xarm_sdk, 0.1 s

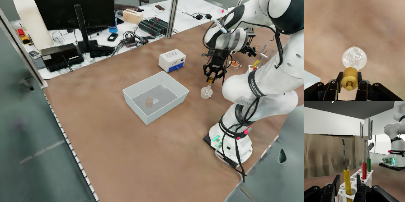R 256 -124 159, -84 54 4, 54 84 1, 35. L 271 345 137, -12 13 -98, -81 -58 2, 32. Camera -57 1133 788, 48 -45 -76, -62 -78 7
right.set_servo_cartesian([256.0, -124.3, 159.1, 12.2, -87.5, -44.8])
right.set_gripper_position(339)
left.set_servo_cartesian([271.3, 345.2, 136.5, 178.6, 10.0, -54.7])
left.set_gripper_position(305)

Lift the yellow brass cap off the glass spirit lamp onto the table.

right.set_servo_cartesian([255.9, -124.2, 159.3, 10.2, -87.5, -42.7])
right.set_gripper_position(345)
left.set_servo_cartesian([311.6, 373.8, 129.9, 179.8, 9.9, -56.0])
left.set_gripper_position(3)
